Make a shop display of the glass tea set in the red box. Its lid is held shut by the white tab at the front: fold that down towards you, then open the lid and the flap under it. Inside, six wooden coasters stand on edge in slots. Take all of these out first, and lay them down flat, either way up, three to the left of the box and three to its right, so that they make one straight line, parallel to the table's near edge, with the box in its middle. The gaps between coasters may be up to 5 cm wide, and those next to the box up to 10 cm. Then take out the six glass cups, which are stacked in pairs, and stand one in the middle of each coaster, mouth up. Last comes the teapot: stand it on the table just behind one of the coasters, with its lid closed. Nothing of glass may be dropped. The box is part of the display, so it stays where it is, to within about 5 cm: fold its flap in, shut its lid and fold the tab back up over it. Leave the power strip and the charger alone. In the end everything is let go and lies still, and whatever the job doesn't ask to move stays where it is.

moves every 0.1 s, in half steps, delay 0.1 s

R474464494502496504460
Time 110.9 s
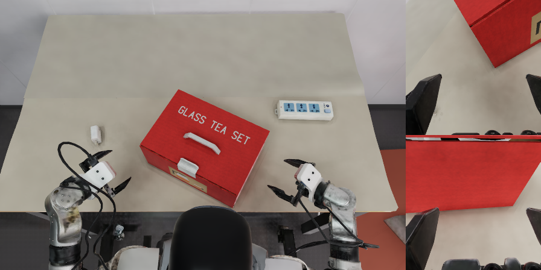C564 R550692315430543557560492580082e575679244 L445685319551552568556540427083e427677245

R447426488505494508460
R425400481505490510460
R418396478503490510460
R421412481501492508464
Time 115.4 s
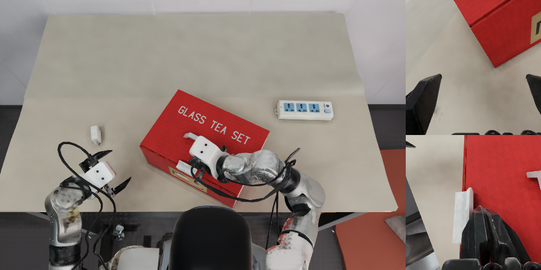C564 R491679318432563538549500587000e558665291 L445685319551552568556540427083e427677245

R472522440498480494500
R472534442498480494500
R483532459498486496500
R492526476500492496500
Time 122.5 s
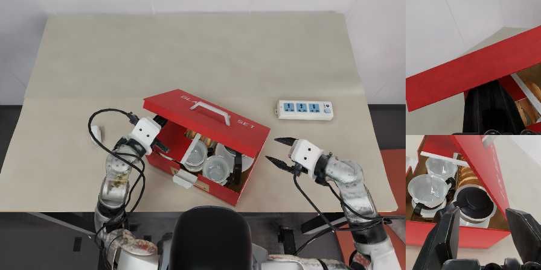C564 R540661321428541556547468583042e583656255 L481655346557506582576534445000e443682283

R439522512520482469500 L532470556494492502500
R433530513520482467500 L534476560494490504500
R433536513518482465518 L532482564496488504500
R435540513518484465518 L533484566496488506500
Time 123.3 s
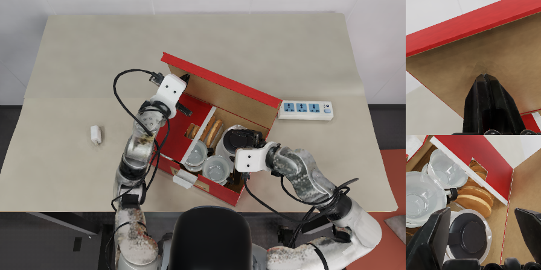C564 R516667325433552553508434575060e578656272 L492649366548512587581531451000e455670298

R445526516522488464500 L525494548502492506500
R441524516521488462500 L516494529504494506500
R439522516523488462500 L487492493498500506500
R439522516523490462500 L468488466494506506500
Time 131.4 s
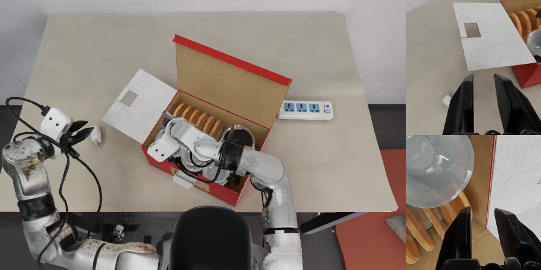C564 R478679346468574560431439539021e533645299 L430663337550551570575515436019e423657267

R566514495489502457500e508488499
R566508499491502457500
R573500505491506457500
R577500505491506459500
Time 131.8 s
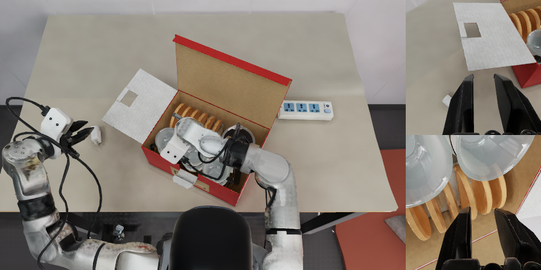C564 R488681345485582555420458542021e535643299 L430663337550551570575515436019e423657267

R552500502494504472500
R546502501494504476500
R542502501494502476500
R544500503494504476500
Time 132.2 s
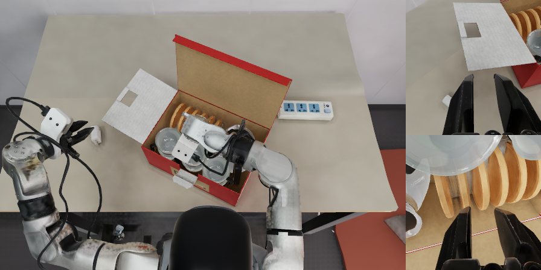C564 R497682345501586551414474545021e536641298 L430663337550551570575515436019e423657267

R536500502495502480500
R530502502497502482500
R524506502497502482500
R520508503497504484500e486488497
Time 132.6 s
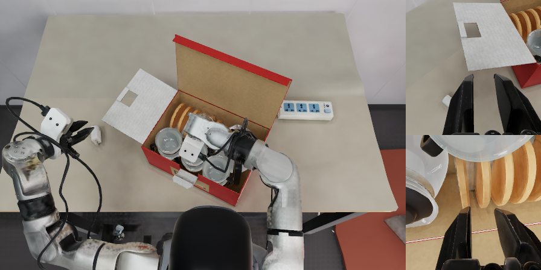C564 R503683345512587548412486546021e536640298 L430663337550551570575515436019e423657267

R518506503497502484500e484486497
R518510501495504486500
R518512501495502486500
R514506501497502490500
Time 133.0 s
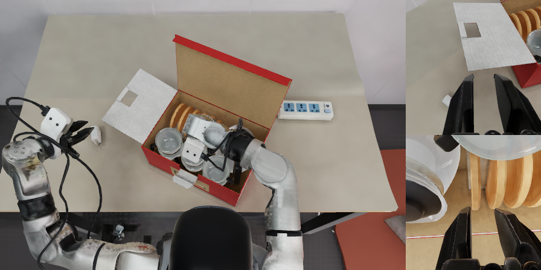C564 R505685346519586547412494546021e534639298 L430663337550551570575515436019e423657267

R510502501500502494500
R506500502
R504500502
R504500500
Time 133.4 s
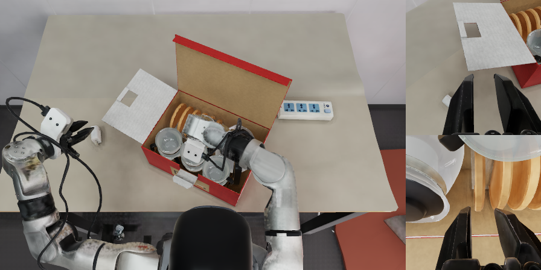C564 R506686346520586547411496546021e533639298 L430663337550551570575515436019e423657267

R506498500
R504498502
hold
hold
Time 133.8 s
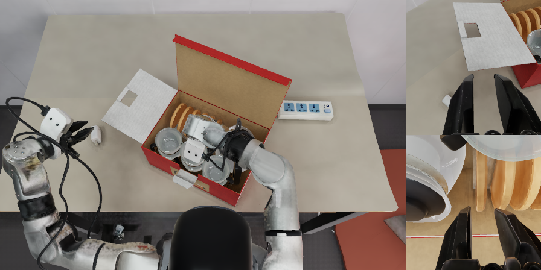C564 R506686346522586547412497547021e533639298 L430663337550551570575515436019e423657267

hold
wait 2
R502520498 L523490484504514504500
R504540498 L546482471508526505500
R502544498 L564472462513532507500
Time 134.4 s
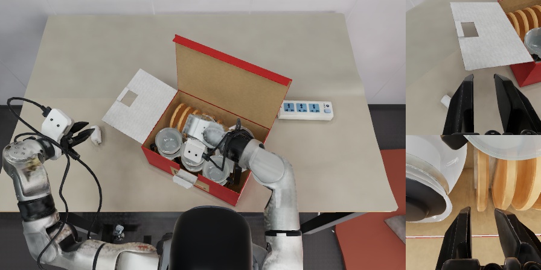C564 R507688345522586546412497548021e533640298 L433662335553551567571516431019e422657266

R502534500 L569466461514532505500
R500520500502500498480 L569470459510528503500
R500514500500500498480 L569472459510524503500e497496480
R500506500500500498493 L569474461506520502500e497492482
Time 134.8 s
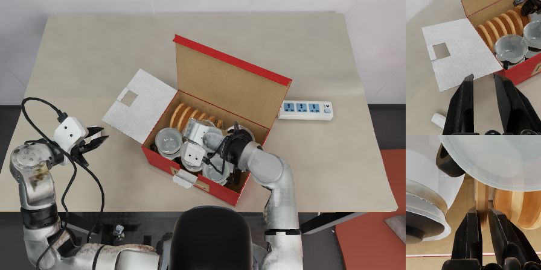C564 R506692346522586547412496548007e533642299 L445658328563550560557523421019e422658264

R502504498498500498494 L572474463506516500500
R504476498498500500494 L572474469506512500500
R504446498498500500494 L572482471502508498500
R506426494495496512494e523448488 L569490481496502496500
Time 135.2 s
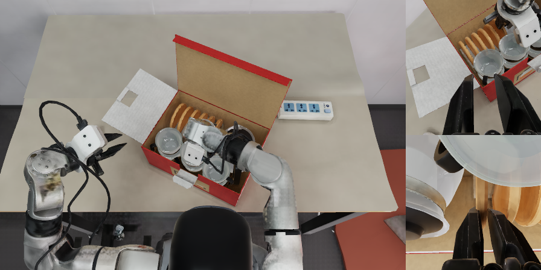C564 R506689346522585547412497547007e534641298 L456654322567548556550527418019e422656262

R507424489492492525494e543446485 L565498489492498497500
R505444486492490527494 L550508497490496497500
R504452476490486531494 L547522511483492493500
R510442471491484537494 L550530525481486491500
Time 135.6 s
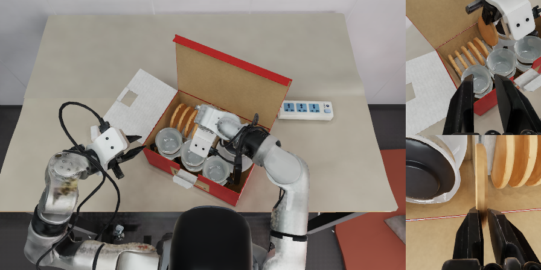C564 R510676345511589545412488546007e540633296 L468652321568548556550525417019e422654266

R508454477492486529494 L537528519483490493500
R506458472492484531494 L532540528478486494500e507480518
R516454465492482535494 L531544542477482492500e510482525
R516464473494488528494 L526530534483486491500
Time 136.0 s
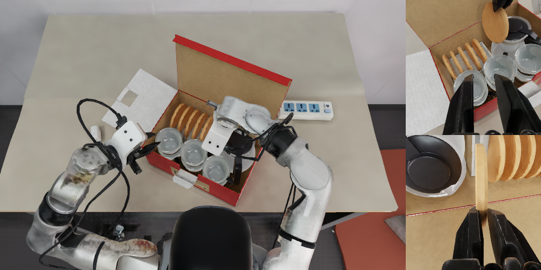C564 R515665341489591541414471541007e552630291 L475656326564551558558517420019e424651272

R516472467492486529494 L523540539479486491500
R525472462492486535494 L523544549479480493500
R545468457493486541494 L528548560478478494500
R543472453493484541494 L524558558474476498500
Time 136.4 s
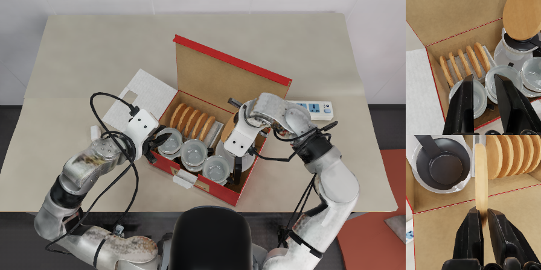C564 R522660336473589538418459539007e561630286 L480661332562553558564508424019e427651278

R545478455493486539494 L522558561476476502500
R549482459495488538494 L524556558478476504500
R556490466498492536494 L524554558480478505500
R560496470500496534494 L526552556482478507500
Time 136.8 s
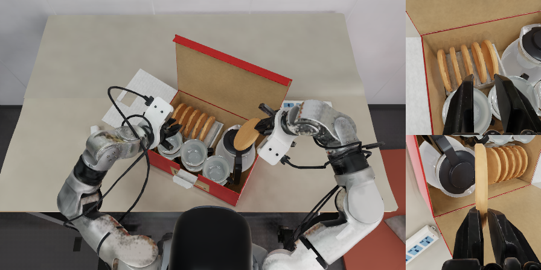C564 R535657328451581532428441537007e571634278 L486672344553562558575498434019e436655290

R561506478502502530494 L524552556483476511500
R561514486504506528494 L524552554483476515500
R562524494506510524494 L517556547481474521500
R560528500507514520494 L513562539480472525500
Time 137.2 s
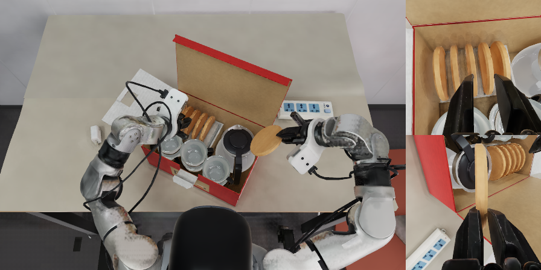C564 R546660326442574535438432540007e576638273 L490680351543571557582496443019e444656297

R561534506509518515494 L504540524487480519500
R561540510509520511494 L499514512495490510500
R561546512509522507494 L502494504
R561546514511524507494 L510490501
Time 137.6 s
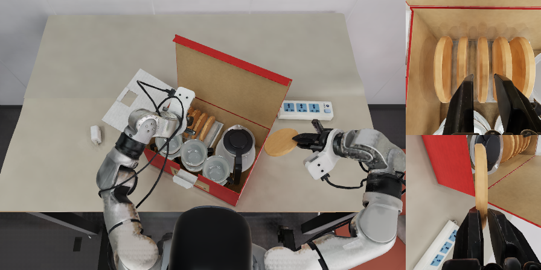C564 R557667327441567544449426544007e578642270 L489688355529579555589500454019e451656300

R559550514510526505494 L512490499
R559552514510528503494 L512490499
R559552514510528501494 L510492499
R561550516510532501494 L506494502
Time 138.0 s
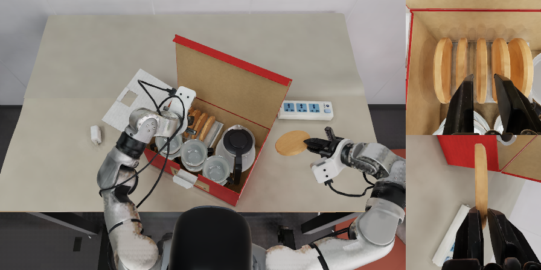C564 R567676329446563557458422547007e579646269 L490687355529579555588500453019e451656300

R563550512512532501494 L504498500
R563552508512532501494
R564548502514532503494
R564546498514534503494
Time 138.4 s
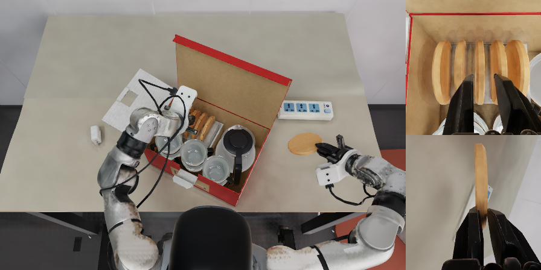C564 R578686331459559570469419550007e581650266 L491686355529578555588501453019e452656301

R566544491516536505494
R563538488516534505494
R543522491512524503494
R539518489512522503494
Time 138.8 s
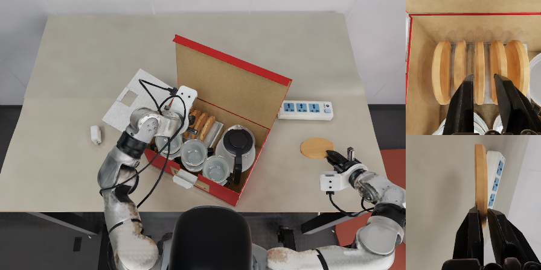C564 R588694330472552581481414548007e582653263 L491686355529578555588501453019e452656301

R535520486512522505494
R537522481510522505494
R529516486508518505494
R523516488508516505494
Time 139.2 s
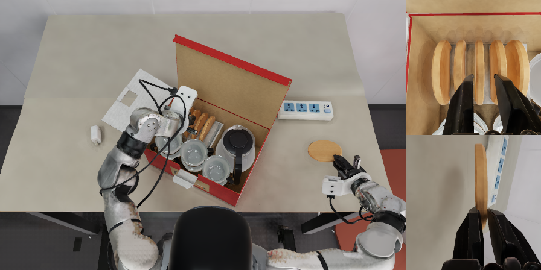C564 R594698328482545587489411544007e582655260 L491686355529578555588501453019e452656301

R519518489508516505494
R517516489506516504494
R513514489506514506494
R511514489506512506494e501514484
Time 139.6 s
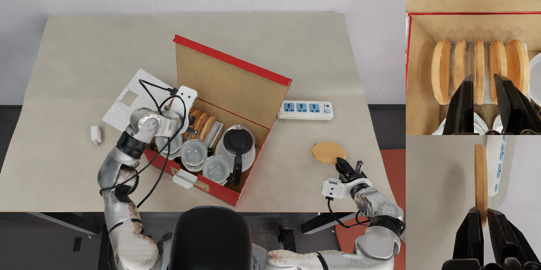C564 R596701327487541591495409540007e582657259 L491687355529578555588501453019e452656301

R515514489506514504494
R512510493506512502494
R508502497504506500494
R506500496
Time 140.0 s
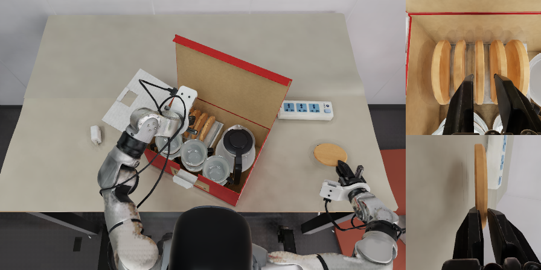C564 R598703326493538592498408538007e582659257 L491687355529578555588501453019e452656301

R504500494
R506500494
R506500494
R506500494
R504500494
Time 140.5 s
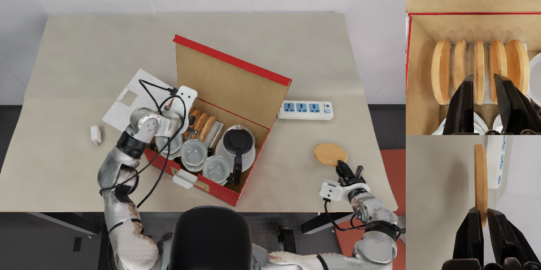C564 R598703326493538592499407538007e582659257 L491687355529578555588501453019e452656301

R502500496
hold
hold
hold
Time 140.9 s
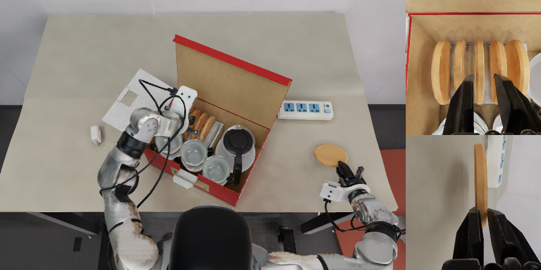C564 R598703325493538592499407538007e582659257 L491687355529578555588501453019e452657300

hold
R502516500 L496524502
R502532500 L494548504
R494532500494500498516 L494546506
R484522501486500497516 L494532506
R484516501474500498520 L498516504504502502481
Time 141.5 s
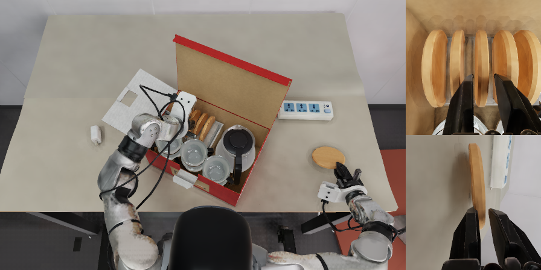C564 R598707326494538592500408538015e582661258 L491693355530579554588499453019e451659300

R488520499466500498511 L498508504504502502481
R496520496462500499513 L500502502502502500494
R498518494460498497509 L502500498500502500494
R500512474466498498505 L502470498498502500494
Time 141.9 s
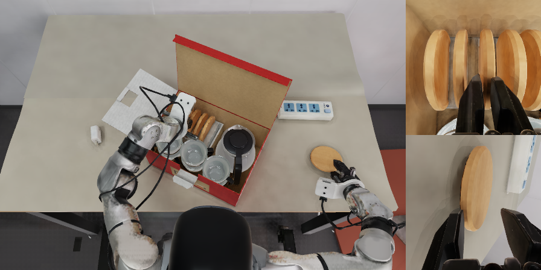C564 R596709326495556583498417556035e582658258 L490694356529578556588501453007e450660299

R503508454472500498500 L502442498
R495496462480490499500 L500420494505504492494
R479492483484478503500 L495416490513508483494
R478486494486472503500 L495412486519510479494
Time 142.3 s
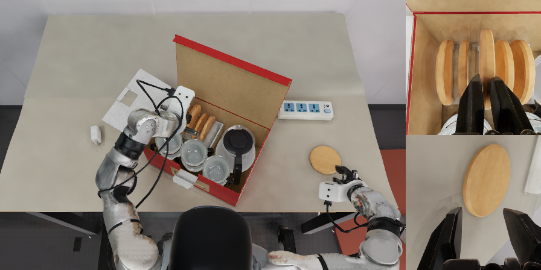C564 R596708321491568573495427568038e583654257 L489683355533575557587499451007e449656300

R489494491490480501500 L499440490513508485494
R480490497490480501500 L495444484513510483494
R466484506488474499500 L485440479517510481494
R463480511490474499500 L481434479521510479494
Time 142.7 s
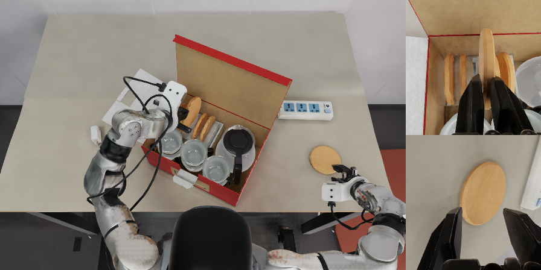C564 R592705321481571567486430570038e582654260 L487672353543566562585495447007e443654296

R461482511490476499500 L482432475523512478494
R457482513490478499500 L472428474527510478494
R457480517492478499500 L466434474527508482494
R447476520492478499500 L462436475529508484494
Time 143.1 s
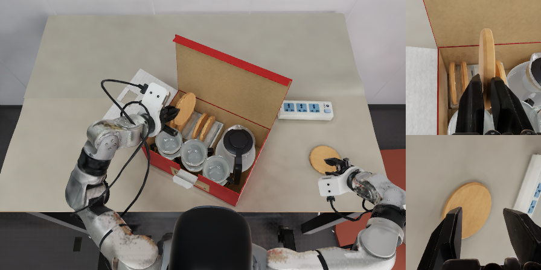C564 R587702323475575561476434571038e582653262 L483663349553553566581492442007e436654290

R440472524492476499500 L452436477529506488494
R453478517494482498500 L461452487524502492494
R453476517494484498500 L455458489524500498494e480506467
R443472520494480496500 L443464488526496502494e475506458
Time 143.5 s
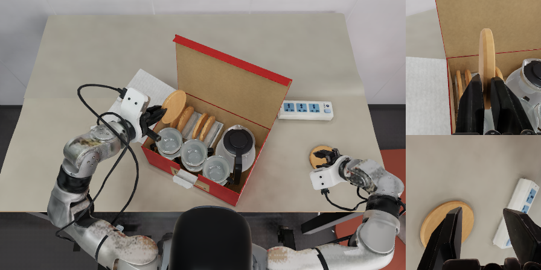C564 R579697326469578554467437571038e581651265 L477655345559540570578494437007e429654282

R432462527496476494500 L419466492529490512494
R429462523495476492500 L417464494531488518494
R429460519495476490483 L416470500530486522494
R427460517495476490483 L412480502528484526494
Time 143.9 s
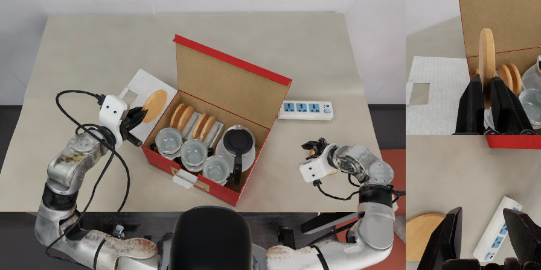C564 R569691330466581548456441568034e580649268 L464652343554535577580507441007e425655273

R427460517497478488490 L410484504526480532494
R427462515497478486500 L410488506525478536494
R427462513499480484500 L410492506523478539494
R425464513499480484500 L408498508521478541494
